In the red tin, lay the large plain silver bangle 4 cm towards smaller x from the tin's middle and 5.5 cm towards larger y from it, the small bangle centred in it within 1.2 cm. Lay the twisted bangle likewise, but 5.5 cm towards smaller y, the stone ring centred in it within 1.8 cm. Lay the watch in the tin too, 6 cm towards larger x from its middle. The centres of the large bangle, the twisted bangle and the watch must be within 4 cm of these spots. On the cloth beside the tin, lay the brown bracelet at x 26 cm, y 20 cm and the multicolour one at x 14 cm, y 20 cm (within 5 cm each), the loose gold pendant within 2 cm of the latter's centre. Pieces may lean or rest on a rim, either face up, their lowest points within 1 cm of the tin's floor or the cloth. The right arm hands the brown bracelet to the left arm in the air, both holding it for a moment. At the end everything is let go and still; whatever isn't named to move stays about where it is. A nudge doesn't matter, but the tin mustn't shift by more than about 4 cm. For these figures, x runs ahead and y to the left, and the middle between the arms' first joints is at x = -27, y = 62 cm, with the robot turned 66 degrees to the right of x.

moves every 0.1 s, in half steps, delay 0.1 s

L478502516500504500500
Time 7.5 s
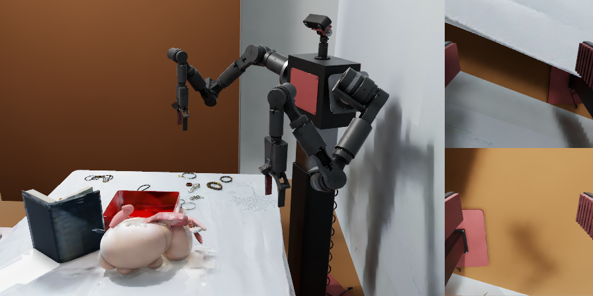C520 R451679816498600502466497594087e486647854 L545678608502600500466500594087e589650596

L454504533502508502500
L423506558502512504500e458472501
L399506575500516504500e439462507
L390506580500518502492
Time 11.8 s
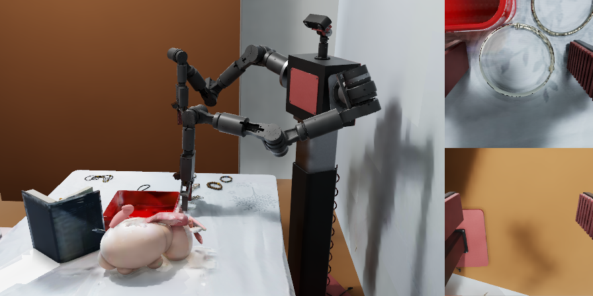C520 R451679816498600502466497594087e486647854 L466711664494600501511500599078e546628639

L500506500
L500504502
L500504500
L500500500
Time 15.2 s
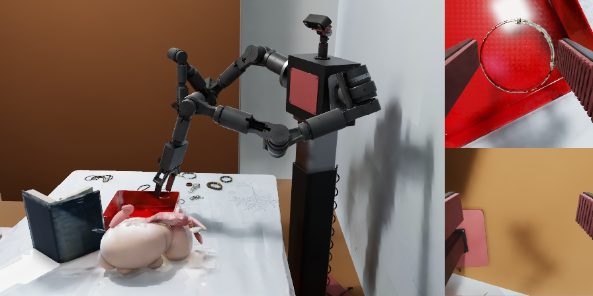C520 R451679816498600502466497594087e486647854 L445687647470594517551501586063e548623620

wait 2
L498526504
L493550507
L491566509
L491578509
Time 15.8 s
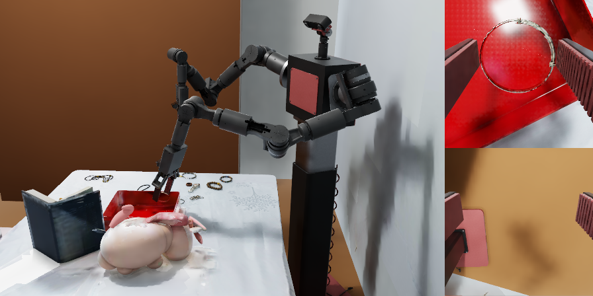C520 R451679816498600502466497594087e486647854 L443693647470594517550500586063e548624621

L493564507
L497544506
L498528504
L496518504
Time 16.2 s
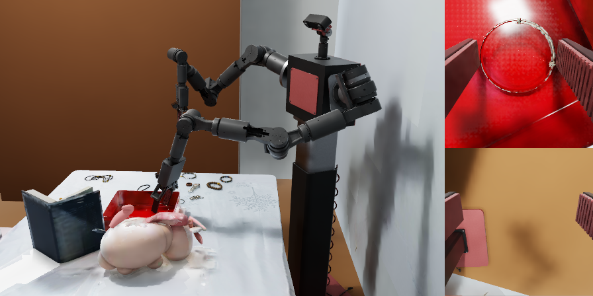C520 R451679816498600502466497594087e486647854 L442703649470594517550500586063e548626624

L498510502500500500514
L500504500500500500514
L500502500500500500512
hold
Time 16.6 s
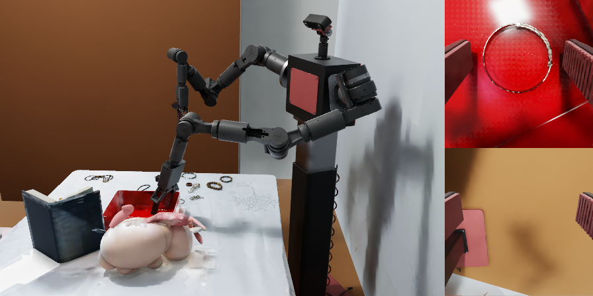C520 R451679816498600502466497594087e486647854 L441706649470594517550500587074e548627625

hold
hold
L504476496
L509450495
L516428498500484498500
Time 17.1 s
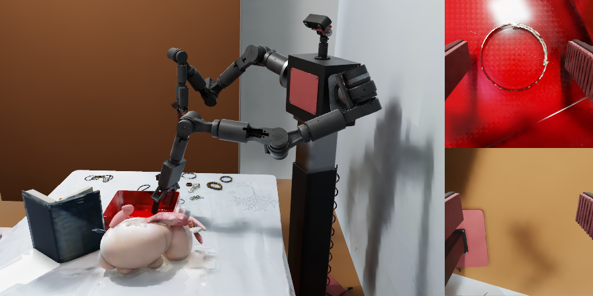C520 R451679816498600502466497594087e486647854 L442704649471594517551500586075e548627625

L522414504500470496500
L522434519498460496500
L523456531498448496500
L523474541498448496488
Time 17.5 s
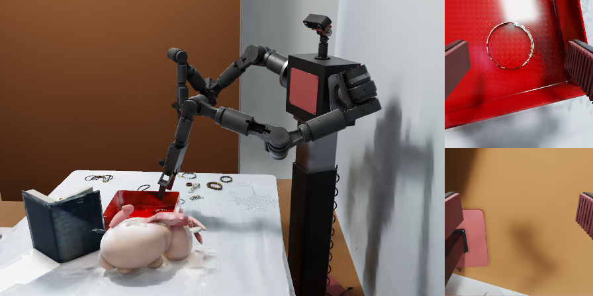C520 R451679816498600502466497594087e486647854 L446689650470595509523498597075e548626623

L521486545500450496488
L519494544500450496491
L519496544501448494500
L519500546501448494500
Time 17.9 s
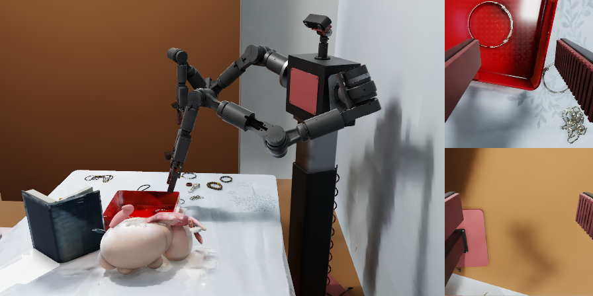C520 R451679816498600502466497594087e486647854 L451687659472596498481497598061e546626632

L519500546501448494500
L519504548501448494500
L519506548501448494500
L521518547499452494500
